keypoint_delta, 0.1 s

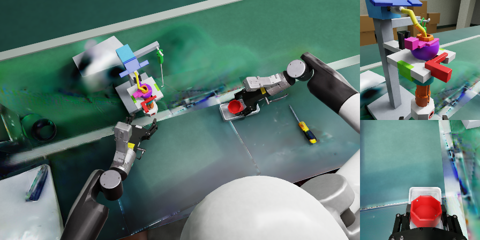R 216 1008 396, -69 69 -21, -28 1 96, 51. L -124 921 312, 28 34 90, 96 -2 -29, 69. Camera 1059, 0 95 32, 100 0 0

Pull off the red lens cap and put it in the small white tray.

R501501500502498488495498513 L500500500504500499496500502
